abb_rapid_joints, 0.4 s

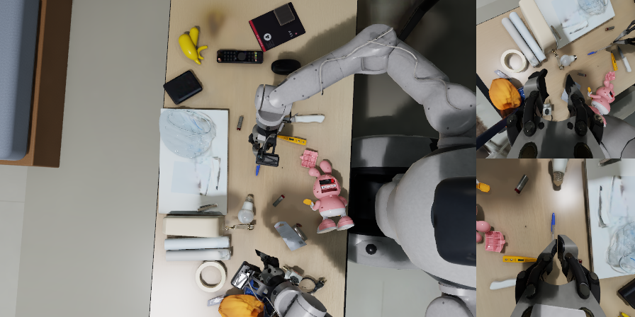R joints -37 -43 33 -84 -42 -52 42, 455 -158 93, 11 58 -81, 99 -11 5, 0. L joints 54 -47 -64 -113 28 11 -72, 466 164 235, 47 -42 -78, -49 -86 17, 33. Camera 531 -62 1486, 0 -5 -100, -100 -3 1
T_ROB_R: MoveAbsJ [-36.8,-42.7,33.1,-83.9,-41.7,-52.4,42.0], vmax, fine, tool0;
T_ROB_R: g_MoveTo 0.0;
T_ROB_L: MoveAbsJ [53.7,-46.5,-64.4,-113.3,28.1,10.6,-72.3], vmax, fine, tool0;
T_ROB_L: g_MoveTo 32.7;

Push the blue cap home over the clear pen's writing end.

T_ROB_R: MoveAbsJ [-34.2,-43.9,29.3,-85.8,-36.5,-46.6,55.7], vmax, fine, tool0;
T_ROB_R: g_MoveTo 30.0;
T_ROB_L: g_MoveTo 31.7;
